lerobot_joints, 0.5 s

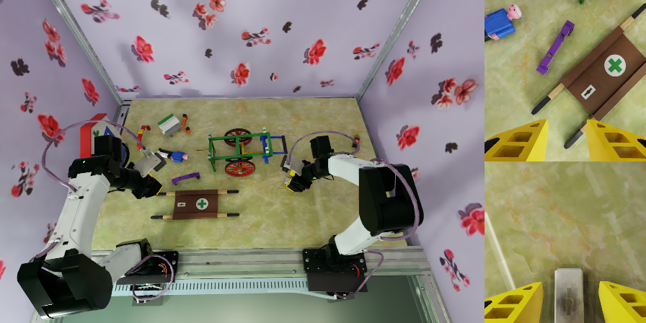R joints 8 94 45 -26 -28 -58, 291 -197 26, 18 48 -86, 93 -38 -2, 45. L joints 7 64 53 -64 24 48, 222 272 155, 29 -36 -89, -68 -73 7, 30. Camera -106 -5 847, 50 -1 -86, -1 -100 0
{"right_j1.pos": 7.6, "right_j2.pos": 94.1, "right_j3.pos": 44.7, "right_j4.pos": -25.5, "right_j5.pos": -27.7, "right_j6.pos": -57.9, "right_grip.pos": 48, "left_j1.pos": 7.4, "left_j2.pos": 64.0, "left_j3.pos": 53.0, "left_j4.pos": -64.1, "left_j5.pos": 23.7, "left_j6.pos": 47.8, "left_grip.pos": 32}

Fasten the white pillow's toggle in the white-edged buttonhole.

{"right_j1.pos": 8.5, "right_j2.pos": 94.9, "right_j3.pos": 42.7, "right_j4.pos": -21.9, "right_j5.pos": -26.3, "right_j6.pos": -56.1, "right_grip.pos": 49, "left_j1.pos": 7.4, "left_j2.pos": 64.0, "left_j3.pos": 53.0, "left_j4.pos": -64.1, "left_j5.pos": 23.7, "left_j6.pos": 47.8, "left_grip.pos": 33}
